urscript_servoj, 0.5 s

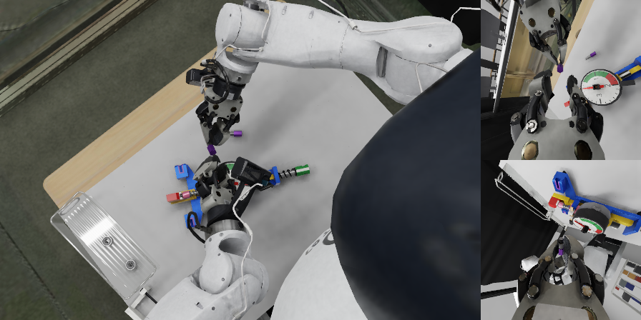R joints -28 -73 15 -45 37 37 70, 397 -1 166, -34 70 -63, -55 -69 -47, 9. L joints 46 -51 10 -113 97 36 -44, 340 30 198, 77 -42 -48, -63 -42 -65, 27. Camera 189 84 1082, 14 -12 -98, -63 -78 0
servoj([-0.4901, -1.2810, 0.2554, -0.7871, 0.6453, 0.6535, 1.2180]) # right
rq_move(236) # right
servoj([0.8060, -0.8852, 0.1678, -1.9680, 1.6883, 0.6326, -0.7706]) # left
rq_move(198) # left

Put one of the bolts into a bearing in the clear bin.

servoj([-0.4887, -1.2814, 0.2554, -0.7866, 0.6461, 0.6527, 1.2155]) # right
rq_move(255) # right
servoj([0.7986, -0.9234, 0.1476, -1.8997, 1.6399, 0.6092, -0.7185]) # left
rq_move(196) # left
